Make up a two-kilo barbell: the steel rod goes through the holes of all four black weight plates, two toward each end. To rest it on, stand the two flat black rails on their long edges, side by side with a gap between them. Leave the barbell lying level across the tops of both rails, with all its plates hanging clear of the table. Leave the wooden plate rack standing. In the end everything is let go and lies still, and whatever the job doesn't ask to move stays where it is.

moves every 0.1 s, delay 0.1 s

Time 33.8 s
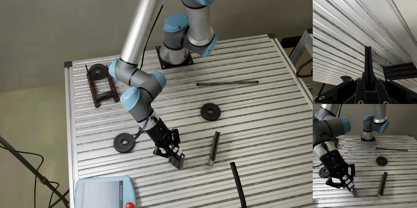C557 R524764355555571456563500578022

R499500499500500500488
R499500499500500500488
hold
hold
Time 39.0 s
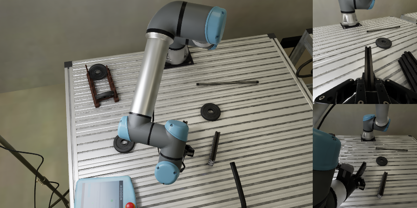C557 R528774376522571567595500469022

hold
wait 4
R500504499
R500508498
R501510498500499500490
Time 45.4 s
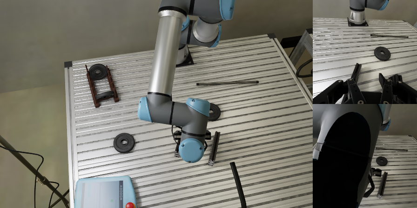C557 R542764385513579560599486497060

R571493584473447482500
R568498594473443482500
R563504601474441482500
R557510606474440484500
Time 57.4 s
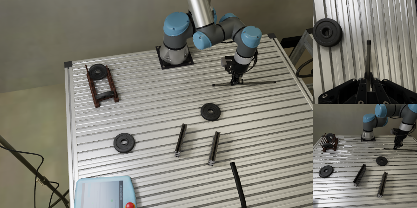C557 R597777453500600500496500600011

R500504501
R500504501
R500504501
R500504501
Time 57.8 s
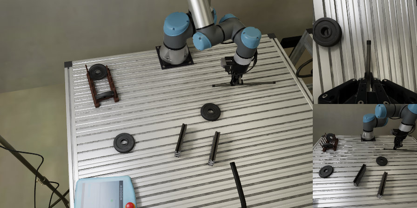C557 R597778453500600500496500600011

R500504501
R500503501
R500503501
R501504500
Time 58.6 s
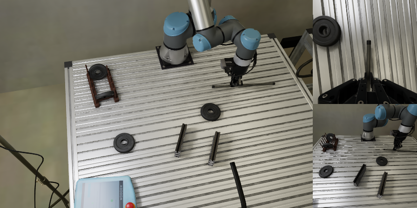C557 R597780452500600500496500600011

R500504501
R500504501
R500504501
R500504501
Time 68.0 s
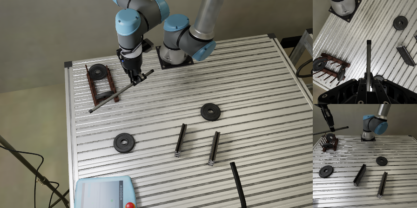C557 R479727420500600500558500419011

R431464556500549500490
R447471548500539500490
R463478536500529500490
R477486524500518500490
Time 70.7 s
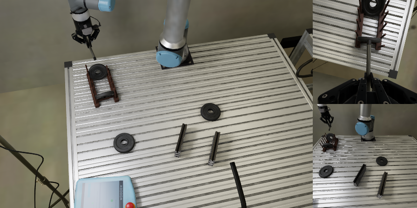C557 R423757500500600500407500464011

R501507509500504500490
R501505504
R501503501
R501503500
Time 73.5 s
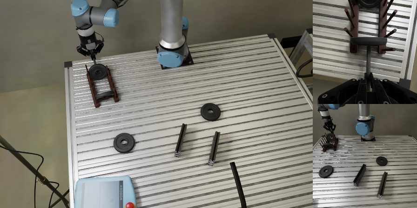C557 R426775494500600500405500469011

R507499478
R507499478
R507499479
R507499480
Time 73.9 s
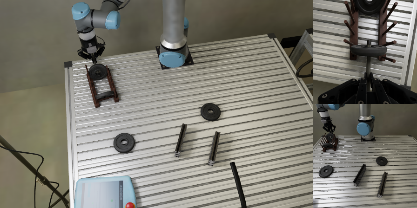C557 R427775489500600500405500469011

R507499481
R506499483
R505499486
R503497490
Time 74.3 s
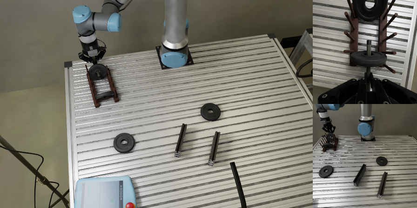C557 R429775484500600500405500469011

R502495494
R501493496
R501491497
R500488497
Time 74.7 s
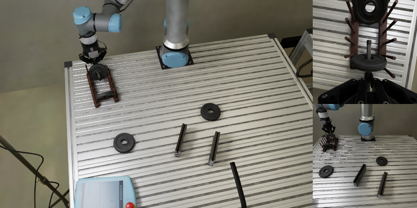C557 R430774482500600500405501469011

R500485497
R500478497
R499472498
R498458499
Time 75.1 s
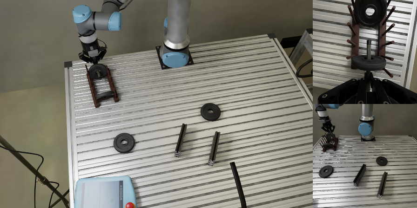C557 R430771482501600500405501469011

R498447500
R498433500
R499424500
R503428497500492501490
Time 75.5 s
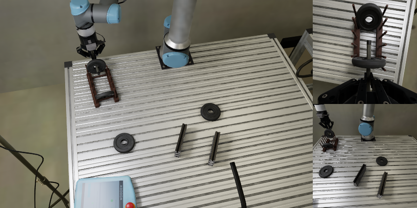C557 R430760481501600500405501469011

R507436493500483500490
R514444488500475500490
R519450483500470500490
R516463486499476501490
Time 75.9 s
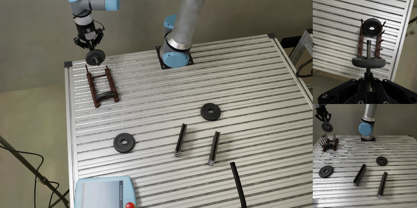C557 R432744480501600500409501458011

R511475489499483501490
R506485494499491501490
R503491496500495501490
R501495498
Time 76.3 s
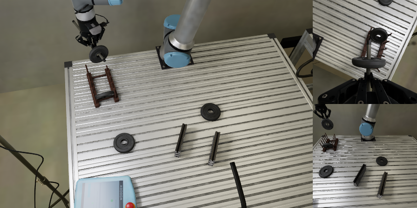C557 R435738477501600500417500444011

R500496499
R499497500
R499498500
hold
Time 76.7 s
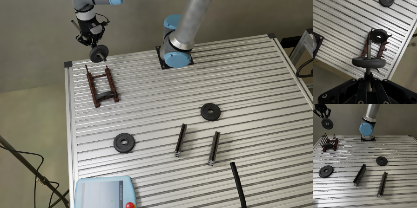C557 R435737477500600500418500442011

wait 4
R500501497
R501502488500499499490
R503504473500497500490
R506505454500494500490
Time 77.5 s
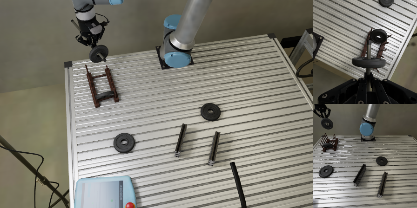C557 R435736476500600500418500442011

R512507435500491500490
R519509416500488500490
R530512399500486500490
R542514385500484500490
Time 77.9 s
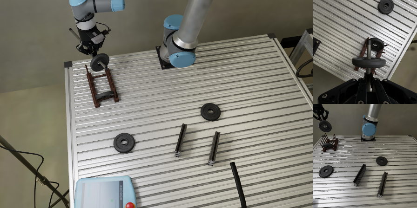C557 R437738462500600500422500437011

R558517375500483500490
R549514402500486500490
R563515398500485500490
R578517396500484500490
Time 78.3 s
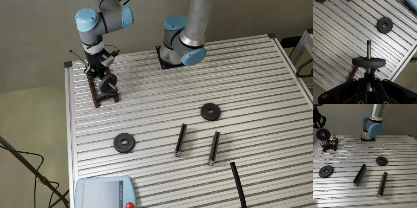C557 R448741434500600500431500428011

R565514418500487500490
R583517411500486500490
R600519410500485500490
R583516429500488500490
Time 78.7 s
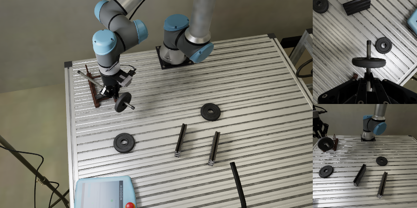C557 R464745412500600500440500420011

R601518428500486500490
R614520431500485499490
R594516447500488499490
R607518450500487499490
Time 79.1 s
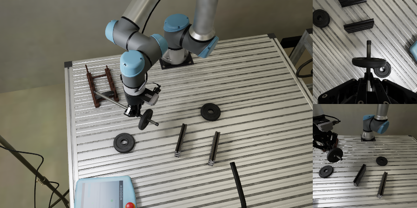C557 R487749393500600500450500414011

R614519456500487500490
R623521461500486500490
R598517472500489500490
R595516479500490500490
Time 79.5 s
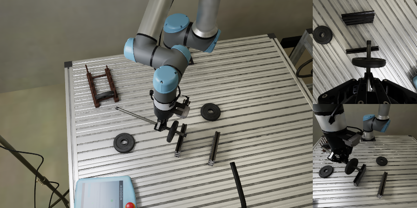C557 R514753381500600500459500409011

R586515485500491500490
R577513489500492500490
R562511493500494500490
R542507496500496500490
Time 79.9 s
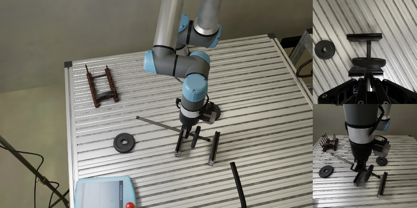C557 R535757376500600500466500406011

R525505498
R513503499
R506502499
R502501500
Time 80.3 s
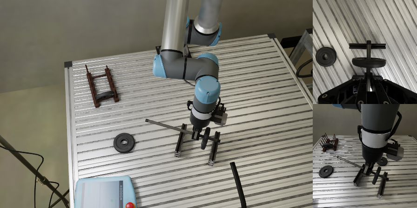C557 R542758376500600500469500405011

hold
hold
hold
hold
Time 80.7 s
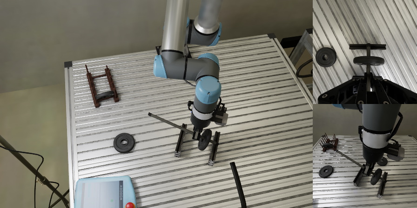C557 R543758376500600500469500405011

hold
hold
hold
hold
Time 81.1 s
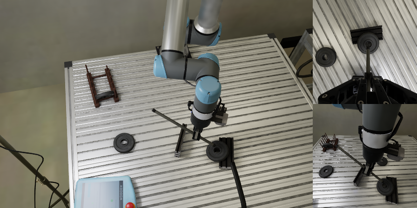C557 R543758375500600500469500405011

hold
hold
hold
hold
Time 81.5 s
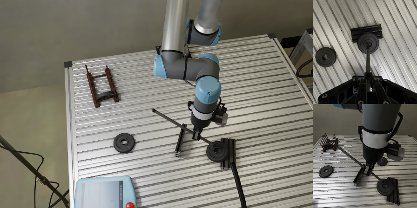C557 R543758375500600500469500405011

hold
R502503493499501498490
R505510475497503493490
R509520449494505486490
R512530420491508478490
R512539398489510471490
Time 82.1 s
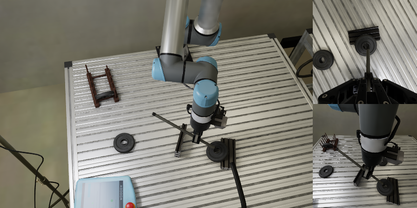C557 R544761371505600498467500406011

R510544387487511468490
R505545387486511467490
R501541399487510470490
R498532422489507476490
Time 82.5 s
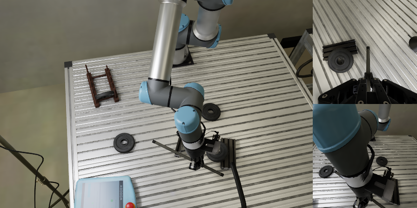C557 R546771346529595487459500409011

R498521448493505484490
R498512469495503491490
R499506483497501495490
R499502491
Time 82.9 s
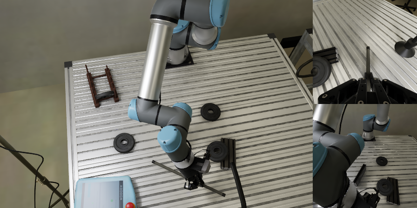C557 R546777331543588479455500411011

R499501495
R499500497
R500499498
hold
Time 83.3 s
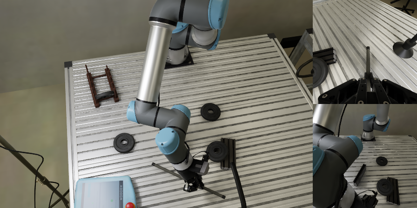C557 R545778329544587477455500411011

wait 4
R500503501
R500505501
R500507501
R500509501
R500510502501500501490
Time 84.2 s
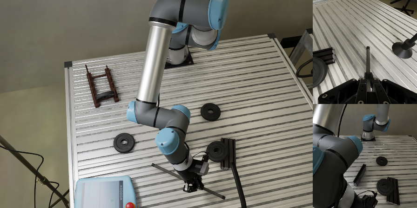C557 R545778329544587477455499411011

R499509501
R500508501
R500507501
R500506501
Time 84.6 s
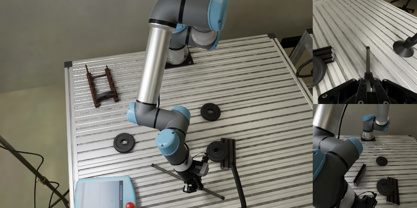C557 R545780329544587477455500411011

R500506501
R500506501
R500506501
R500506502
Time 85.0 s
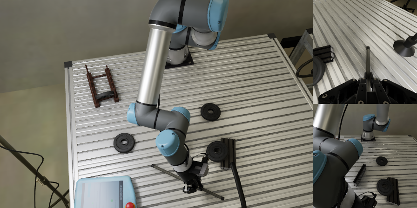C557 R545781329543587477455499411011

R500506502
R500506502
R500506501
R500506501
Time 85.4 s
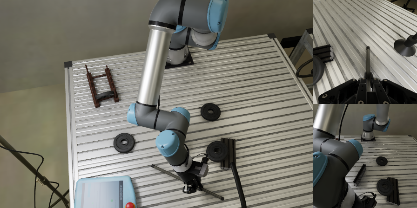C557 R545782329543587477455499411011

R500506501
R500505501501500501490
R500505501
R500505501
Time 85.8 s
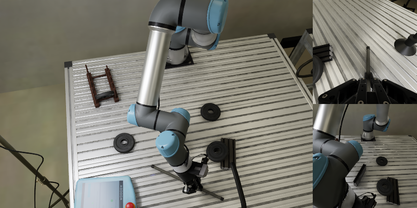C557 R545783329543587478455500411011

R501503501
R501502501
hold
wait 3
R500501500500500500539
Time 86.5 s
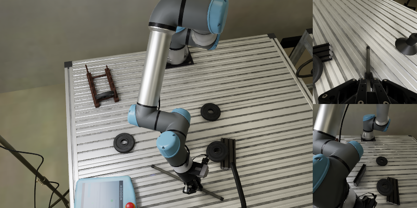C557 R545783329543588478455500411011

R500501500500500500539
R500501500500500500539
R500500500500500500539
R500500500500500500525
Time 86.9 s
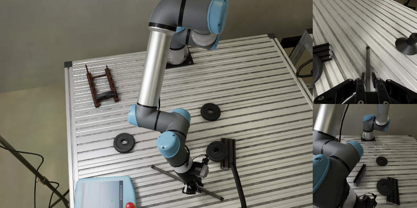C557 R545784329543588478455500411032

R500500500500500500509
hold
hold
hold
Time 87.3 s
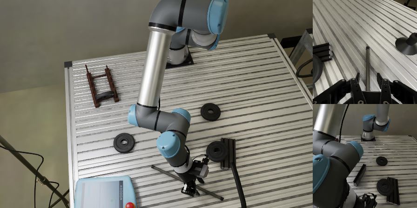C557 R545784329543588478455500411050

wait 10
R500493500
R500486500
R500469500500500500538
R499452500500500500538
R499457499500500500538
R499467499500500500537
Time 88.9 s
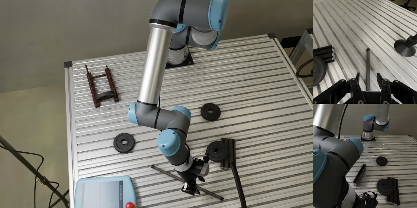C557 R545779330543588479455500411058

R499479499499500500521
R499487499499500500505
R499492499
R499495499
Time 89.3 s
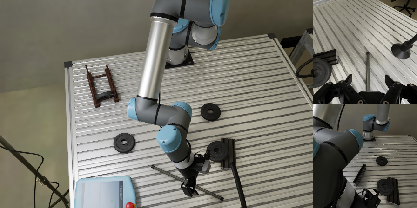C557 R545773330543588479455500411087

R499497499
hold
hold
hold
